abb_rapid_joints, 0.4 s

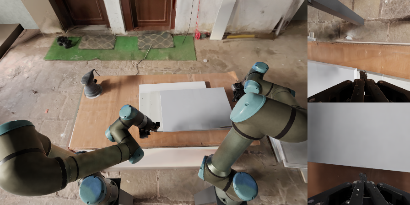R joints 59 -73 103 -117 -86 53, 545 -504 111, -1 10 -100, 99 11 0, 0. L joints 37 -96 139 -158 -100 -56, 332 53 131, 10 -42 -90, 0 91 -42, 0. Camera -90 46 1075, 55 1 -83, -2 -100 -3
T_ROB_R: MoveAbsJ [58.8,-72.9,103.4,-117.4,-86.3,53.0], vmax, fine, tool0;
T_ROB_R: g_MoveTo 0.0;
T_ROB_L: MoveAbsJ [36.8,-95.8,139.2,-157.7,-100.1,-55.7], vmax, fine, tool0;
T_ROB_L: g_MoveTo 0.0;

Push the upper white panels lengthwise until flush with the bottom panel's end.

T_ROB_R: MoveAbsJ [58.0,-74.0,105.5,-118.5,-86.1,57.1], vmax, fine, tool0;
